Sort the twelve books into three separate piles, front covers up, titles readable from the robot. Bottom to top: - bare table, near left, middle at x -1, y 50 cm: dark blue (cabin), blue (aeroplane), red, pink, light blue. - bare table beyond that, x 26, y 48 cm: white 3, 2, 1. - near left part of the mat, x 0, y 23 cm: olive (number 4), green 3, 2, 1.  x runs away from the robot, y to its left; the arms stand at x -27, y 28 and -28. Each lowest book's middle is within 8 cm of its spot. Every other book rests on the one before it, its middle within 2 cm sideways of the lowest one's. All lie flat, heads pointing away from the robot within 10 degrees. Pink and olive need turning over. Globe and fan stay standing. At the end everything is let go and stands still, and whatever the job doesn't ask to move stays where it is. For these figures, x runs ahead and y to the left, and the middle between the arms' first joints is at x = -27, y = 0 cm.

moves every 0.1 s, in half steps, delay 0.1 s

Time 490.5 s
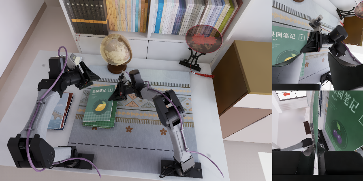C560 R463717362404526488527596496004 L452680370554556564569427506059

R500524502 L484502497499502516500
R500548502498502500497 L468504495497504532500
R500560502 L452502496499504544500
R503562496 L443498501502506549500
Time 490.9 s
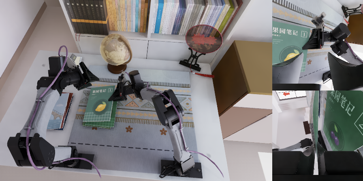C560 R462722363404525488526597498004 L448681368548564560576436508059

R505546493495502495514 L435500501502506551500
R507532493495502493509 L429502502501506553500
R505526493499502484514 L423504502501506555500
R505528493503502472506 L421504501499506555500
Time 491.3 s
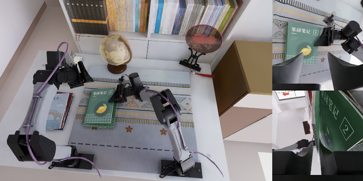C560 R463728362405528486529595494015 L439681367533575557590457506059

R500520502513502472507 L416504503499504555500
R498508514524502478500 L414504504501504555500
R499504518526502480500 L412504504499502555500
R501504516522502479500 L411502502497502556500
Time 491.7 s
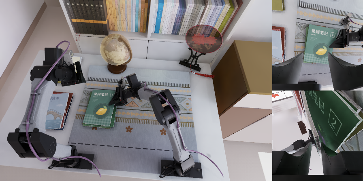C560 R463731360410541484543590494022 L428682368514582556598481503059

R499500516522502477505 L435500501497500540500
R497498516522502477505 L458500499500500526500
R498498514520502477506 L476498498500500514500
R498498514518502477500 L486498498499498508500
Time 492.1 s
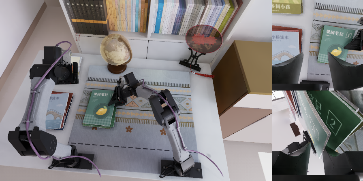C560 R463732360416552485553585498028 L420682368501583555600497502059

R512502514518502479500 L490498498
R524506514517502481500 L492498499
R545504511512502486500 L496498499
R559496512511502492500 L496500497
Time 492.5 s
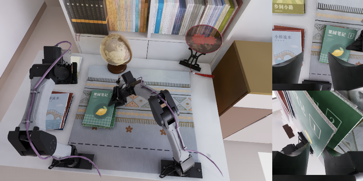C560 R464734359421559485560580502030 L419682368499583555600499503059

R565470513511504492505
R569448511512504490505
R559420510511504492507
R545410511515502492500
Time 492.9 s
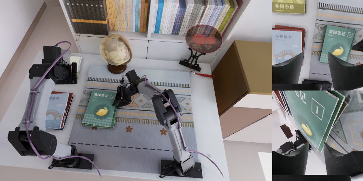C560 R472730359423562484563578500036 L419682368499583555600499503059

R532414515515502494500
R523432520519502497500
R523438520517504495500
R524444516513504492500
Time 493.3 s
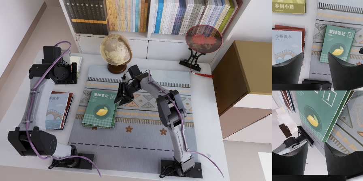C560 R475721359425564483564577502038 L419682368499583555600499503059

R523444518514506490500
R521446520515506492500
R521450520515506492500
R521454518515504494500
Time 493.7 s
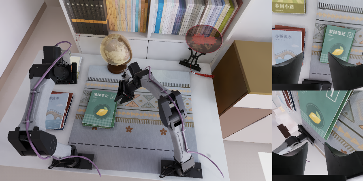C560 R476717359427566484567574502038 L419682368499583555600499503059

R521456518515504494500
R522456516513504494500
R522456516513506494500
R520462515513506494500
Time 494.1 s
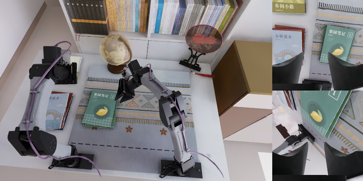C560 R476713360428567484568573503038 L419682368499583555600499503059

R520470513513506496500
R518472513513506496500
R518472513513504496500
R518472513513504496500
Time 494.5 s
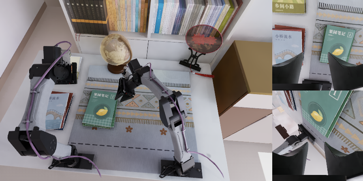C560 R476713360428568484568573504038 L419682368499583555600499503059

R518472513512504498500
R514476510511504498500
R509486506506504499500
R504498501
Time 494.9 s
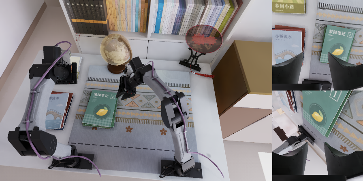C560 R478708362428569490569572507038 L419682368499583555600499503059

R502508498
R501512496
R501512496
R501512496
